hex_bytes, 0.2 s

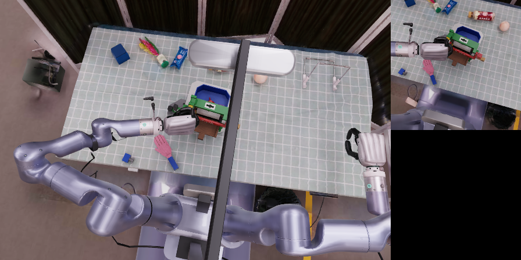R 519 905 236, -51 72 46, 3 -52 85, 3, tips -24 97 102, -45 102 130, -41 79 80, -55 82 68, -71 77 58. L -24 936 345, 20 72 66, 94 4 -33, 27, tips 9 101 120, 30 120 148, 33 77 94, 46 80 80, 63 78 73. Camera 1177, 0 96 28, 100 0 0

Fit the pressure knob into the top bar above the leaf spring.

9468BC86F8A3889817F60800800800800800800800800800800800800800800800801800753800800800AD8800800800800800800800800800800800800800800800
